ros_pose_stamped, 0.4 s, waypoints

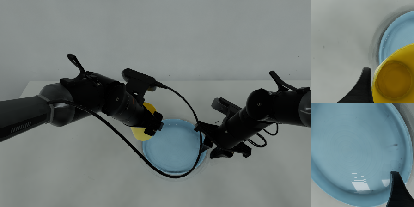R 319 -90 45, 12 33 -94, -32 -88 -35, 25. L 365 80 116, 43 -25 -87, -50 -87 0, 70. Camera 2 43 562, 69 1 -73, 1 -100 -1
right_pose: {position: {x: 0.3191, y: -0.0901, z: 0.0449}, orientation: {x: -0.969, y: 0.169, z: -0.029, w: 0.177}}
right_gripper: {position: 0.0254}
left_pose: {position: {x: 0.3654, y: 0.0804, z: 0.1156}, orientation: {x: 0.933, y: -0.249, z: 0.249, w: 0.066}}
left_gripper: {position: 0.0704}

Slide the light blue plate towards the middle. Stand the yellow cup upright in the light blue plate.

right_pose: {position: {x: 0.3053, y: -0.1275, z: 0.1002}, orientation: {x: -0.969, y: 0.169, z: -0.027, w: 0.177}}
right_gripper: {position: 0.0257}
left_pose: {position: {x: 0.3589, y: 0.0305, z: 0.1071}, orientation: {x: 0.933, y: -0.261, z: 0.239, w: 0.067}}
left_gripper: {position: 0.0295}
